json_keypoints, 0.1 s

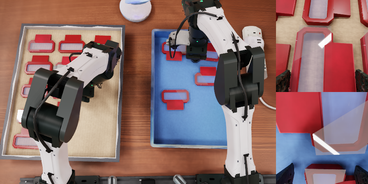R 457 -186 17, -3 -15 -99, 99 -15 -1, 68. L 318 248 50, -3 68 -73, 100 0 -4, 70. Camera 35 22 888, 30 0 -95, -1 -100 -1
{"right": {"points": [461.1, -168.7, 135.4, 413.6, -179.7, 17.2, 500.9, -192.5, 16.2]}, "left": {"points": [321.0, 165.9, 137.3, 362.7, 248.2, 48.3, 272.6, 248.0, 51.6]}}

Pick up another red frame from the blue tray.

{"right": {"points": [463.6, -169.9, 133.4, 415.3, -180.5, 15.6, 501.8, -193.6, 13.8]}, "left": {"points": [321.3, 163.9, 136.0, 356.1, 245.8, 47.3, 281.5, 246.3, 49.8]}}
